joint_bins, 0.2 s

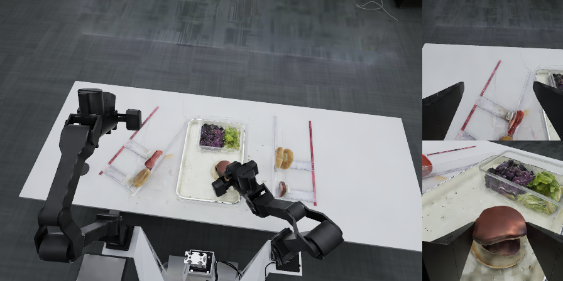R joints 37 85 18 34 1 1, 277 -81 62, 67 49 -56, 59 -81 0, 59. L joints 0 70 73 -45 0 0, 349 294 298, 74 1 -67, 2 -100 1, 86. Camera -91 -36 999, 46 3 -89, 9 -100 2

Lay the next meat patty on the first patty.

129 143 125 145 129 128 169 128 128 128 128 128 128 255
